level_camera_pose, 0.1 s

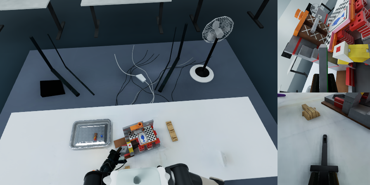R 83 1408 219, -80 52 29, 35 0 94, 14. L -161 1285 361, 51 19 84, 38 83 -41, 8. Camera 1426, -1 82 57, 100 2 0
R521852305420552529535500594014 L460821340551519584538583459008

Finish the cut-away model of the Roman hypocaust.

R521851305420552529535500594000 L460821340551519584538583459000
